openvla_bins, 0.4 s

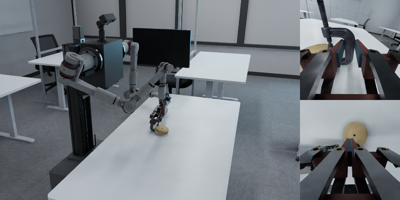R 84 85 1902, 1 94 33, -35 32 -88, 0. L 20 147 1936, -36 43 -83, -92 -29 25, 21. Camera 865, 0 -94 -34

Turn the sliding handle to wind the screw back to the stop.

114 122 134 128 128 128 0 128 128 128 128 128 128 0
